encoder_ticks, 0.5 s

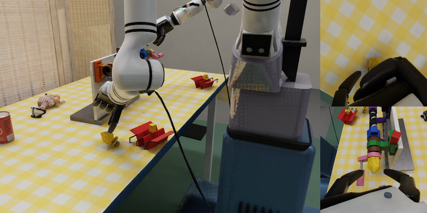R joints 44 -48 24 -113 158 -28 172, 435 -189 223, -7 71 -70, 100 2 -9, 38, tips -7 70 134, -6 129 141, -14 89 85, -32 88 81, -51 93 79. L joints -55 -78 40 -82 80 79 30, 354 281 62, 14 8 -99, 53 -85 0, 43, tips 14 64 135, 15 128 142, 20 86 84, 37 87 77, 55 94 72. Camera -49 878 391, 36 -86 -35, -92 -39 0
2554,1504,2316,759,3846,1725,4009,38,-7,70,134,-6,129,141,-14,89,85,-32,88,81,-51,93,79,1425,1160,2507,1113,2963,2948,2389,43,14,64,135,15,128,142,20,86,84,37,87,77,55,94,72

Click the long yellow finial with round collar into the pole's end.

2554,1504,2316,759,3846,1725,4009,43,-7,71,134,-6,129,141,-14,89,85,-32,88,81,-51,93,79,1465,1086,2490,1208,2937,2927,2370,41,14,64,135,15,127,142,20,86,84,37,87,77,56,94,73
